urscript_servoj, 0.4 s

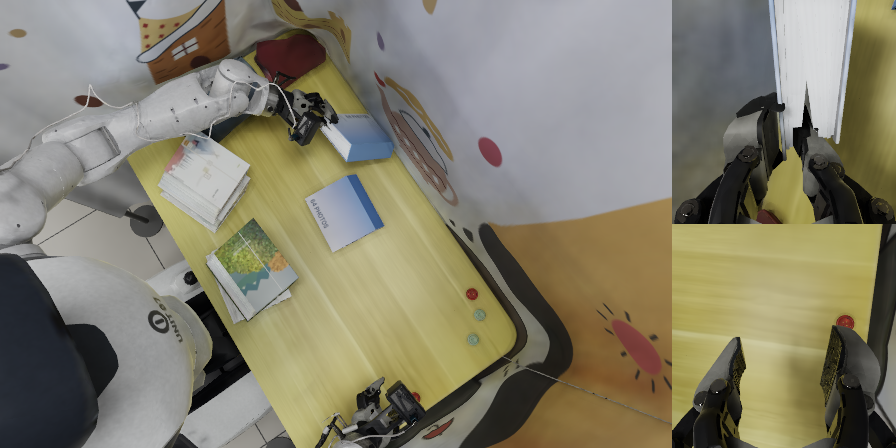R joints -119 -54 112 -137 -46 6 60, 336 -323 164, 66 13 -74, 13 -99 -6, 61. L joints 63 -59 -72 -70 126 -32 21, 568 256 106, 69 -55 -47, -67 -23 -71, 6. Camera 348 -95 1086, 9 13 -99, 84 -54 0
servoj([-2.0752, -0.9463, 1.9615, -2.3838, -0.8107, 0.1096, 1.0483]) # right
rq_move(125) # right
servoj([1.1065, -1.0295, -1.2581, -1.2191, 2.1916, -0.5613, 0.3729]) # left
rq_move(242) # left

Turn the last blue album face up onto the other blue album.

rq_move(128) # right
servoj([1.1069, -1.0435, -1.3037, -1.2640, 2.0952, -0.7183, 0.3026]) # left
rq_move(255) # left
